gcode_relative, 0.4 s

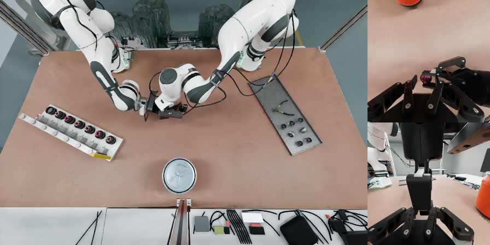R 462 -39 138, 16 96 -22, 99 -16 0, 36. L 463 -36 142, -1 1 -100, -16 -99 -1, 57. Camera 818 25 943, -33 -2 -94, 0 100 -2

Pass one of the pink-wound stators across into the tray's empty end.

T1 G91 G1 X0.7 Y0.3 Z0.1 A0.0 B0.0 C0.0 S0.3
T2 G91 G1 X0.6 Y0.2 Z0.0 A0.0 B0.0 C0.0 S57.6
